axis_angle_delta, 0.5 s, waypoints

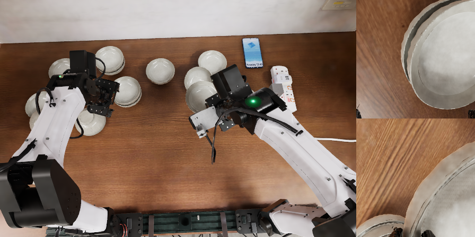R 324 -88 171, 36 18 -92, 80 44 40, 10. L 394 241 134, 31 -12 -94, 89 -30 33, 65. Camera 66 24 793, 36 0 -93, -4 -100 -1

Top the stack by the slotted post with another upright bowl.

right position: 2.0 -12.2 1.2; rotation: 0.00 0.16 -0.99 22.9; gripper: 0.0
left rotation: 0.18 -0.83 -0.53 0.1; gripper: 6.4
